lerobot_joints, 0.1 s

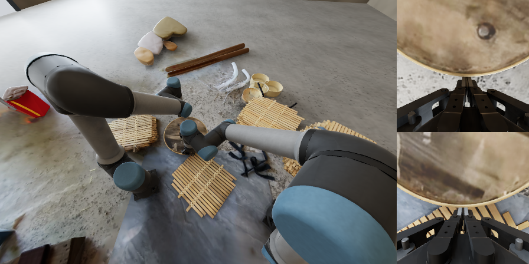R joints -187 -66 107 -129 -90 22, 228 151 57, -1 -2 -100, 52 -85 1, 1. L joints -144 -75 119 -134 -90 127, 507 324 65, 1 1 -100, -53 85 0, 1. Camera -58 41 792, 52 13 -84, 23 -97 -1
{"right_j1.pos": -187.0, "right_j2.pos": -66.5, "right_j3.pos": 107.2, "right_j4.pos": -129.3, "right_j5.pos": -90.0, "right_j6.pos": 21.8, "right_grip.pos": 1, "left_j1.pos": -144.1, "left_j2.pos": -75.3, "left_j3.pos": 119.2, "left_j4.pos": -134.4, "left_j5.pos": -89.6, "left_j6.pos": 126.8, "left_grip.pos": 1}

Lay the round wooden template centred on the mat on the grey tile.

{"right_j1.pos": -184.8, "right_j2.pos": -72.5, "right_j3.pos": 114.5, "right_j4.pos": -131.8, "right_j5.pos": -90.0, "right_j6.pos": 24.1, "right_grip.pos": 1, "left_j1.pos": -150.3, "left_j2.pos": -81.0, "left_j3.pos": 125.7, "left_j4.pos": -134.9, "left_j5.pos": -89.9, "left_j6.pos": 120.8, "left_grip.pos": 0}
